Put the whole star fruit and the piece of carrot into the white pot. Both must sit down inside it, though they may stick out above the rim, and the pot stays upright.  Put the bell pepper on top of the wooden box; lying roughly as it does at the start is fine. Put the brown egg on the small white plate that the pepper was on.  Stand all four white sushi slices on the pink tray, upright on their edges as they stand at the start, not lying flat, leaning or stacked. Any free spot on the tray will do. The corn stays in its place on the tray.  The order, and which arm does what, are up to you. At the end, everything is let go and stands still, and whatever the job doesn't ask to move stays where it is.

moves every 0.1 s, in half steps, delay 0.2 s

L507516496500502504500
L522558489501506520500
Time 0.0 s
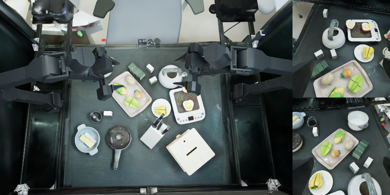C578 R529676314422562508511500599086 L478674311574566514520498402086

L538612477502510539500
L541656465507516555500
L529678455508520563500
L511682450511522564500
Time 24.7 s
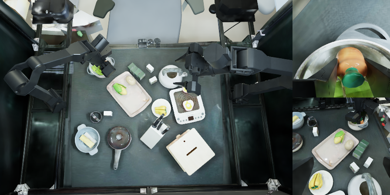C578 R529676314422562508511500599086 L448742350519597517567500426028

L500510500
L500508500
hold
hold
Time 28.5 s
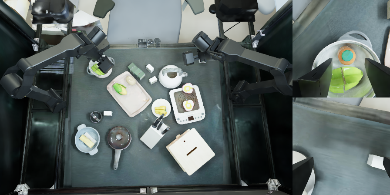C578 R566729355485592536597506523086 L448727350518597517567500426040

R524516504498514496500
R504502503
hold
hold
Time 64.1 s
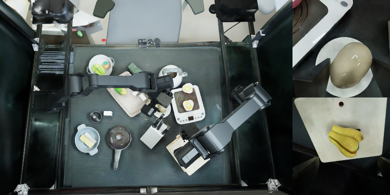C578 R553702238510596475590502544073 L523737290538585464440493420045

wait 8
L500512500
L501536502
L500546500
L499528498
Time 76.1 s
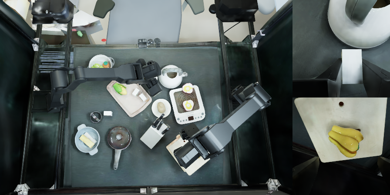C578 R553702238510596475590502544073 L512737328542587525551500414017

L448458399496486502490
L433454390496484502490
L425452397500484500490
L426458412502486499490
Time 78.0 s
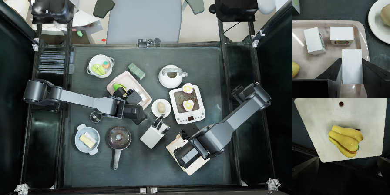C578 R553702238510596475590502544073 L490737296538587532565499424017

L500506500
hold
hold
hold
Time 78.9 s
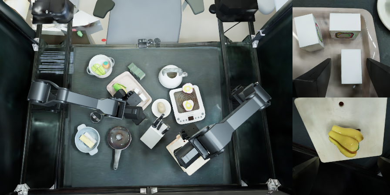C578 R553702238510596475590502544073 L490743296537587532565500424044

L500476500
L500478500
L500478500
L500474500
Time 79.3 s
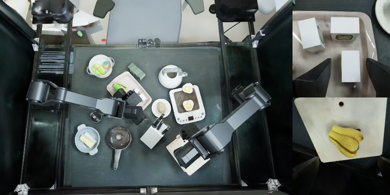C578 R553702238510596475590502544073 L490741296537587532565500424044

L502478499
L500480500
L500474500
L500480500
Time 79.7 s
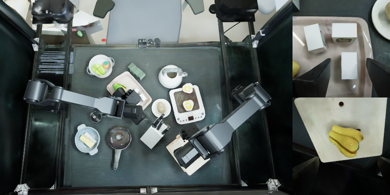C578 R553702238510596475590502544073 L490737296537587532565500424044

L502480499
L500474500
L500480500
L500492500
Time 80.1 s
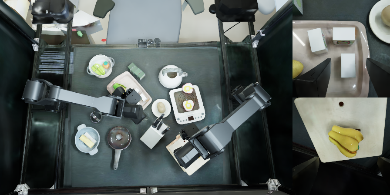C578 R553702238510596475590502544073 L490733296537587532565500424044

hold
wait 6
L494504496500506504500
L472514489499518521500
L446524480496534542500
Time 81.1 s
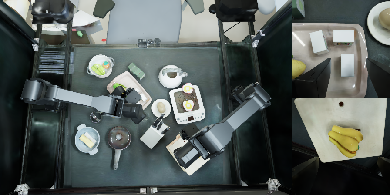C578 R553702238510596475590502544073 L490731296537587532565500424044

L420526473492548557500
L401522466487556564500
L391510464479558566500
L391498464475554562500
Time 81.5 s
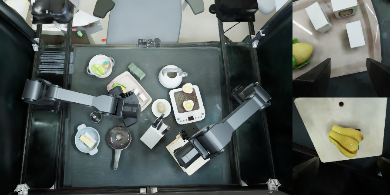C578 R553702238510596475590502544073 L478735292516596521541513410044

L402488468473546553500
L422484474476534541500
L451486482484520526500
L481494494494508510500
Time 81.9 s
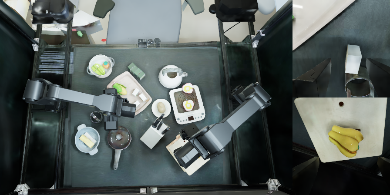C578 R553702238510596475590502544073 L457734285480598505503505400044

hold
hold
hold
hold
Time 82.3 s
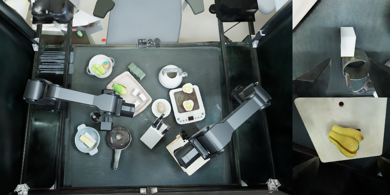C578 R553702238510596475590502544073 L453733283473596501497500400044

L502526499
L502574499
L499588498
L497550499
L500510500
hold
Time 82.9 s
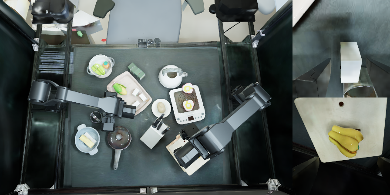C578 R553702238510596475590502544073 L454745283474596501497500400044

hold
hold
L502498499499500498465
L502500499500498500465
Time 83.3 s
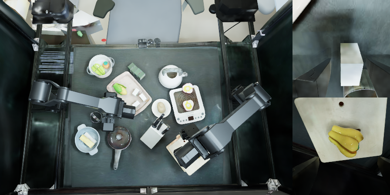C578 R553702238510596475590502544073 L453746283473596501497500400044

L500500500500500500480
L500500500500500500493
L498488501500500500493
L500476500500500500493
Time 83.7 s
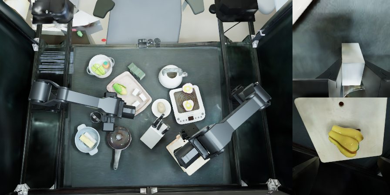C578 R553702238510596475590502544073 L453746283474596501497500400017

L500480500
L500482500
L500476500
L500480500
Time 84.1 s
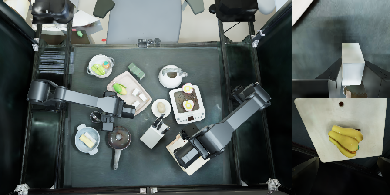C578 R553702238510596475590502544073 L453742283473596501497500400017

L500492500
hold
hold
hold
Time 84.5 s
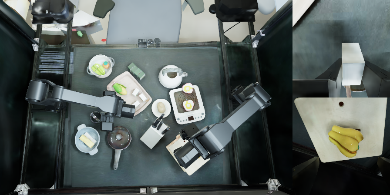C578 R553702238510596475590502544073 L453739283473596501497500400017

L506498504500504500490
L523496511499514498490
L544494521499526498490
L561492533501538497490
L571492541502544499490
L574494546502548499490
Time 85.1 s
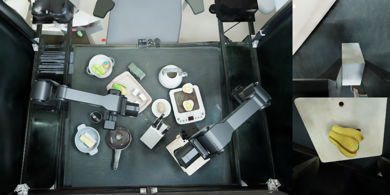C578 R553702238510596475590502544073 L460739286475597504485500401017

L569496546503546501490
L560496544503542501490
L546498535501534502490
L528500524501522502490
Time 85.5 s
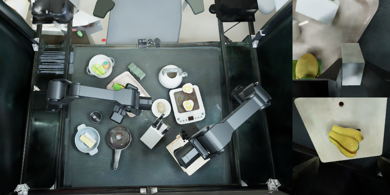C578 R553702238510596475590502544073 L474738294478597512454501411017

L510500511501508502490
hold
hold
hold
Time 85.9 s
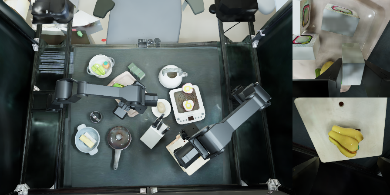C578 R553702238510596475590502544073 L478738298478596515443500418017

hold
L502516499
L499544498
L496552497
L497530499
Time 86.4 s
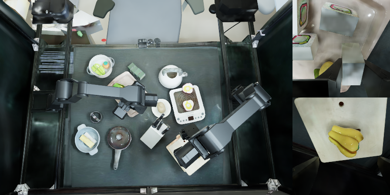C578 R553702238510596475590502544073 L478740298478596515444500417017

L500506500
hold
hold
hold
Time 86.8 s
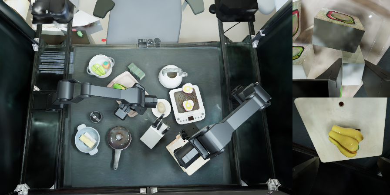C578 R553702238510596475590502544073 L478745298478596515444500417017

hold
L500500500500500500517
L500502500500500500517
L500500500500500500514
hold
L500488500
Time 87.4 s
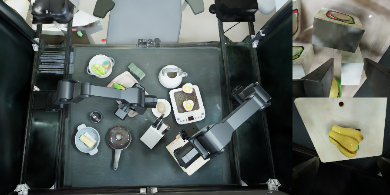C578 R553702238510596475590502544073 L478745298478596515444500417035

L500476500
L500482500
L500482500
L500478500
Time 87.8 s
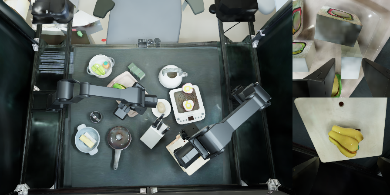C578 R553702238510596475590502544073 L478742298478596515444500417033

L503470501
L500470500
L500470500
L499472498
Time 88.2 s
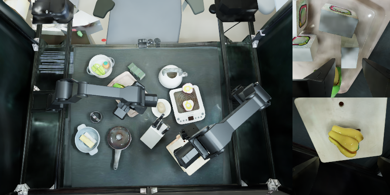C578 R553702238510596475590502544073 L478738298478596515444500417033

L499472498
L500470500
L500482500
L502494499
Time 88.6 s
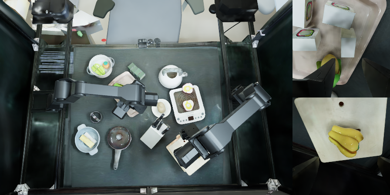C578 R553702238510596475590502544073 L478732298478596515444500417033

hold
hold
hold
hold
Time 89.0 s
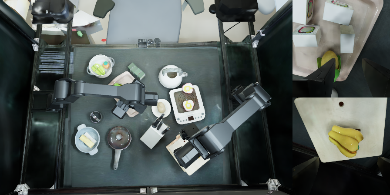C578 R553702238510596475590502544073 L478730298477596515444500417033

hold
hold
hold
hold
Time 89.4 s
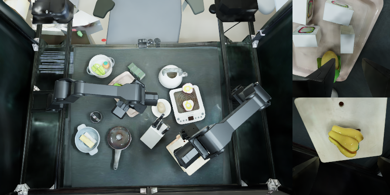C578 R553702238510596475590502544073 L478730298477596515444500417033

hold
hold
hold
hold
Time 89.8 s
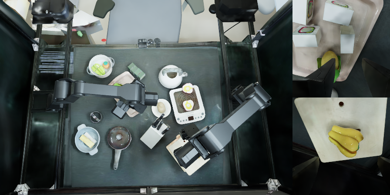C578 R553702238510596475590502544073 L478730298477596515444500417033

hold
hold
hold
hold
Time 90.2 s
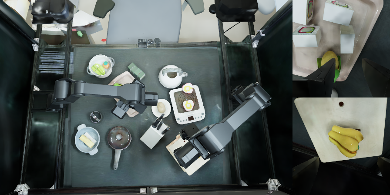C578 R553702238510596475590502544073 L478730298477596515444500417033

done
